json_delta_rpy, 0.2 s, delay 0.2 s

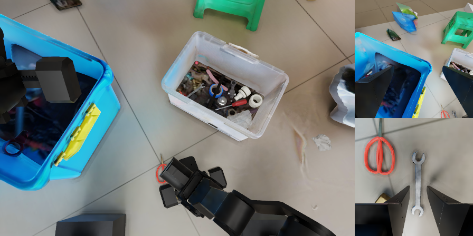R 160 -38 19, 14 9 -99, 30 -95 -5, 29. L 350 235 426, 77 1 -64, 1 -100 0, 86. Camera 155 -2 761, 28 0 -96, -1 -100 0

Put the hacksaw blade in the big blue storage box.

{"right": {"position": {"x": 12.1, "y": -7.7, "z": 24.3}, "rotation": {"roll": 2.8, "pitch": 0.9, "yaw": -2.0}}}
